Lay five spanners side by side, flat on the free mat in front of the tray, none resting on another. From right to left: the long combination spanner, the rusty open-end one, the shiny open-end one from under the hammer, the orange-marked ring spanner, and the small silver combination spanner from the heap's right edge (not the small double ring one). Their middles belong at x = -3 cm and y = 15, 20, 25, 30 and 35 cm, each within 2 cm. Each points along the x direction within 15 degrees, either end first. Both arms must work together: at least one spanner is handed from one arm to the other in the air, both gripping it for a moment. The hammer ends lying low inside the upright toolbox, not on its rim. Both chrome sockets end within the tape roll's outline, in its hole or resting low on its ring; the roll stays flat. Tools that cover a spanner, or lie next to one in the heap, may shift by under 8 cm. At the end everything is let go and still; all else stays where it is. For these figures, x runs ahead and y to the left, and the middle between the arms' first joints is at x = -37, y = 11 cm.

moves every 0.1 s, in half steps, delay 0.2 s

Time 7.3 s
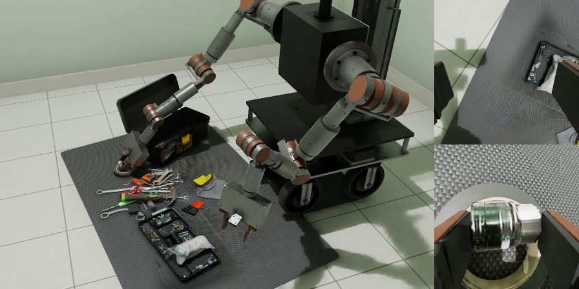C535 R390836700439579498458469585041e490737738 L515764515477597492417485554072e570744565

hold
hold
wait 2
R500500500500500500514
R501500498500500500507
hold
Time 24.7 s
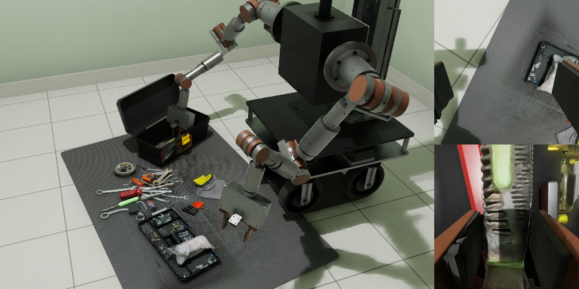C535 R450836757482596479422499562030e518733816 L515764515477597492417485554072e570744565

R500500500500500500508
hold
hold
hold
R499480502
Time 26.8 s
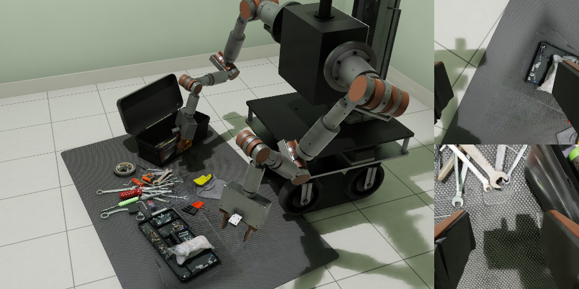C535 R458812702471595492468498595044e519752773 L515764515477597492417485554072e570744565

R504544376498530499500
R503546380498530499500
R501546377497530501500
R502540394498526499500
R501530409498522499500
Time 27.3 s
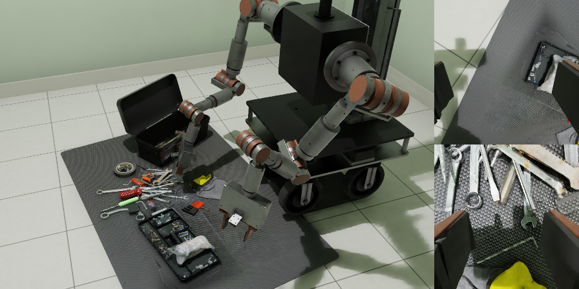C535 R459825670469595500498499600044e524752736 L515764515477597492417485554072e570744565

R500520436500516500500
R501512456500508500500
R497504478
R500498494
hold
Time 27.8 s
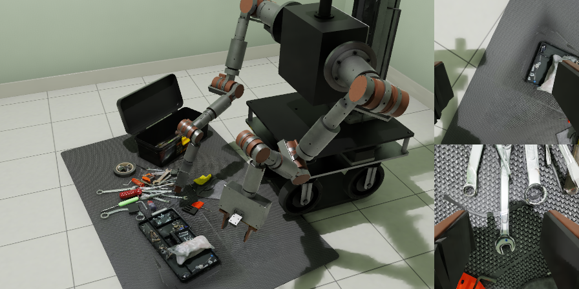C535 R459832652469595504514500599044e521743713 L515764515477597492417485554072e570744565

hold
hold
L495498502e498500499
L478494509501502503500e495498496
L455490518500504506500e492496493
L437486528499506508500e489496490
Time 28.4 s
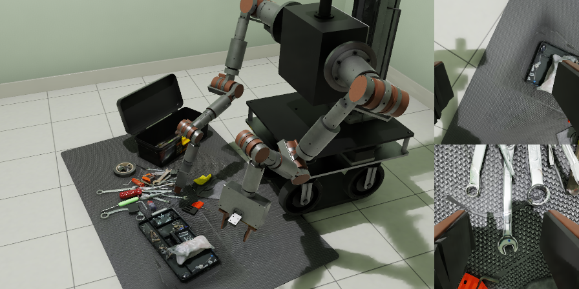C535 R459832652469595504514500599044e521742712 L514764516477597492417485554072e569744565

L423482543503508510500e484492486
L412478556504508512500e481490482
L407476571502508511500e480490480
L405478587506510508500e476486479
L409480601508512507500e472482477
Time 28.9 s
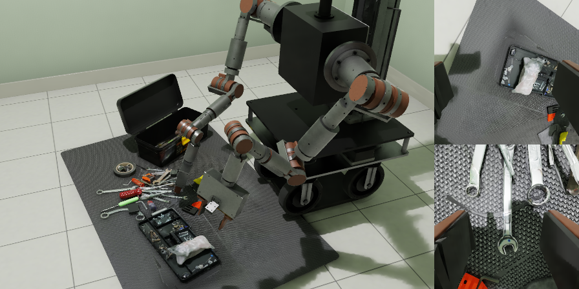C535 R459832652469595504514500599044e521742712 L493759528467594496422476558072e565742562

L418486611506510506500e472482477
L431494622508508503500e472482477
L448506628510508497500e470478477
L465518628509506493500e470476477
L481530623508504490500e471476479
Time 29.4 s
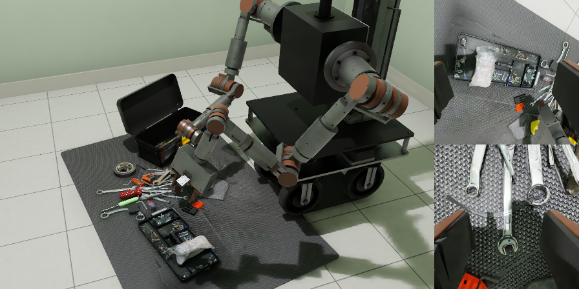C535 R459832652469595504514500599044e521742712 L471756558462592506428467561072e558737556

L497542614505500487500e473476480
L513554600502496484500e473476480
L525562583500494481500e474476482
L536568566499490478500e478476484
L542570549497488480500e480478484
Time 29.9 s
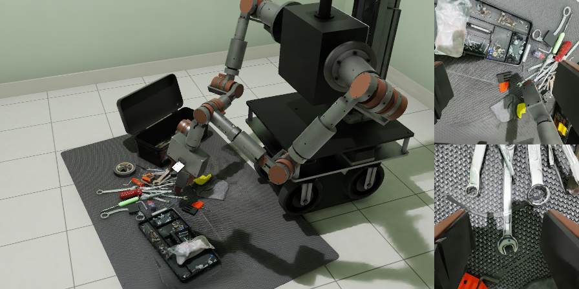C535 R459832652469595504514500599044e521742712 L469767590474596512424472558072e551731550

L544570533494486481500e482480485
L545568518492484482500e483480489
L540562506491482484500e484482490
L537556496492482487500e488484492
L533548491491486488500e490488492
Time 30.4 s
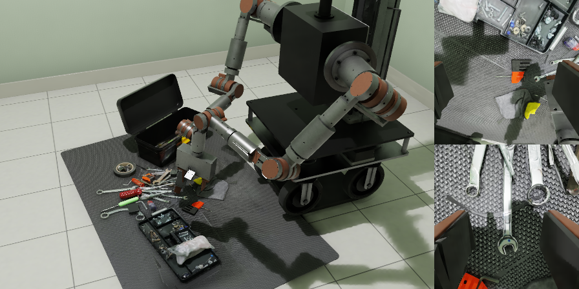C535 R459832652469595504514500599044e521742712 L480786601491599506412489546072e546725547

L526538488493488491500e491488495
L516526491496490494500e495492496
L509514493497494497500e496496499
L503506497e498498499
hold
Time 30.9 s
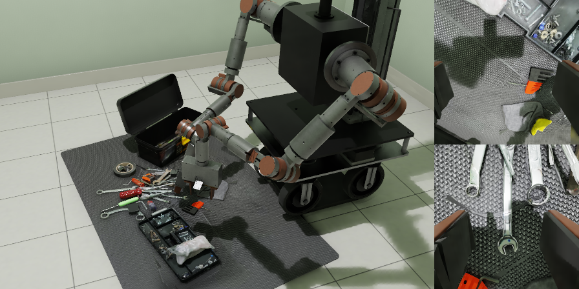C535 R459832652469595504514500599044e521742712 L487797599499600500406499535072e543722545

hold
hold
hold
R500514500500500500482
R500526500500500500482
R500534500500500500495
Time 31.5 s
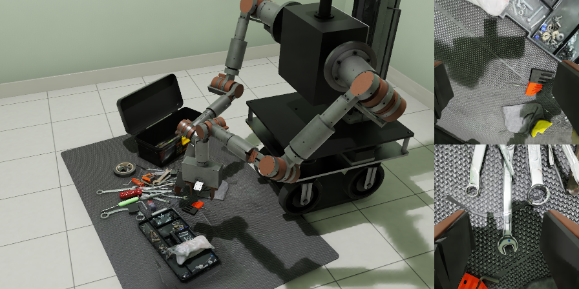C535 R459832652469595504514500599037e520742712 L487797599499600500406500535072e543722545

R498542499
R500534500e474484491
R500522500e475486493
R498518499
R497516501
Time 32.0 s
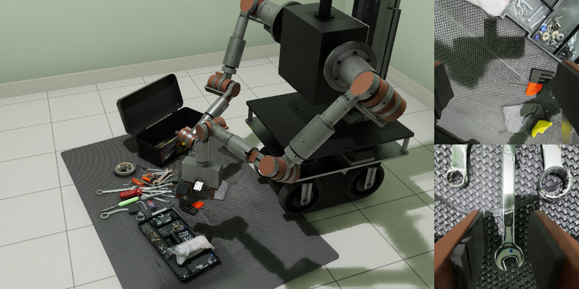C535 R459842652469595504514500599026e517739710 L487797599499600500406500535072e543722545

R500506500
hold
hold
hold
hold
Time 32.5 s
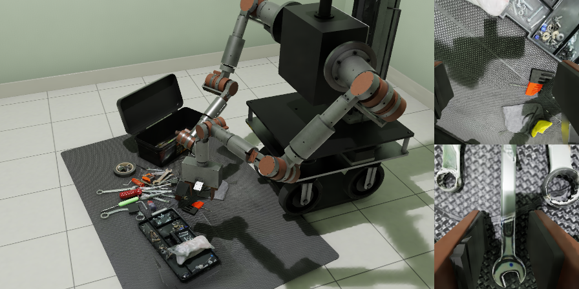C535 R458844652469595504514500599026e514737708 L487797599499600500406500535072e543722545

R500500500500500500473 L500498500500500500464
R500500500500500500473 L500500500500500500464
R500500500500498500489 L500500500500500500485
R500500500500498500489
R500502500500500500489
hold
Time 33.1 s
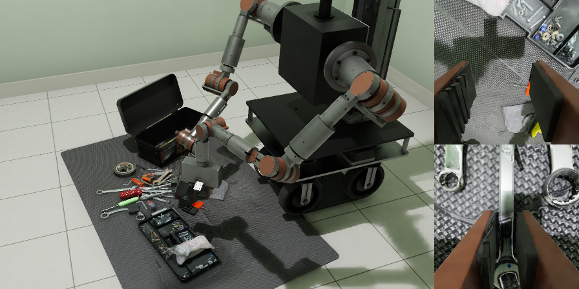C535 R458844652469595504513500599012e514737708 L487797599499600500406500535038e543722545

hold
R515496499
R531494496
R547490493 Le515522518
R556484492 Le521530525
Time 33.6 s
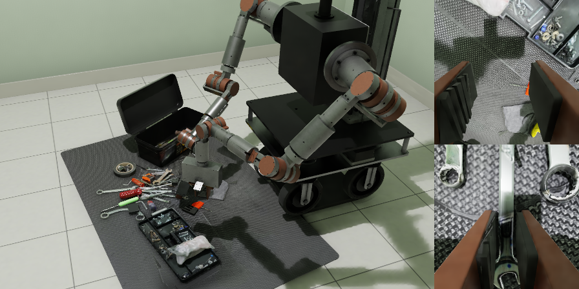C535 R460843652469595504514500599011e516738710 L487797599499600500406500535038e543722545

R547460493 L504502506
R536434496e518522534
R531426479500480500490e502518537
R530426468500458500490 Le520528526
R529448461497448501490 Le522528527
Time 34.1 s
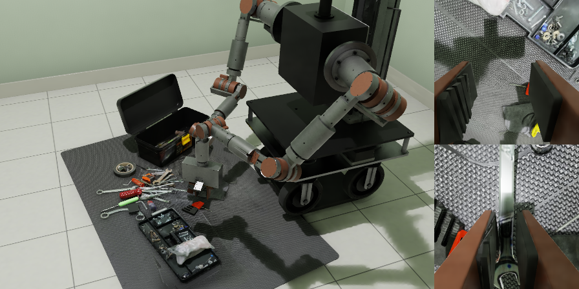C535 R473832649469595503510500599011e524745716 L487797599499600500406500534038e545725547

R526470458499442502490 L502502505
R525476460500440500490 L499502496
R524474458500440500490
R523476459499442502490
R524474458499442502490 Le509512516
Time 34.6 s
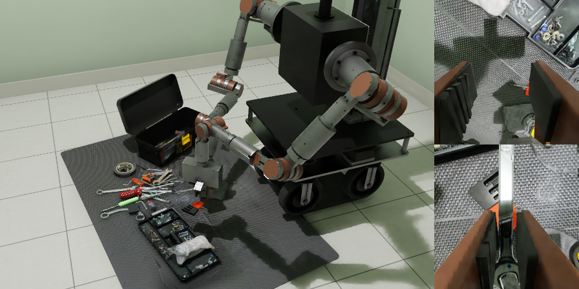C535 R481820639472595487458500591011e521747722 L487797599499600500406500534038e547728550

R523474459500442500490e456484499 Le510510514
R522472457500442500490e455480495
R517476464499448502490 L496508511
R515480469499458502490 L494518523
R510488478500472500490 L492528535
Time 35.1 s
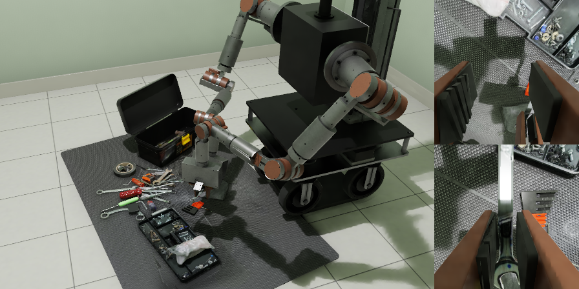C535 R489813627483595474415500553012e512743723 L487798599499600500406500534038e548729552

R505492485500482500490 L491534542
R500496494500490500490 L497538531
L502540518
L503534510
L503526503
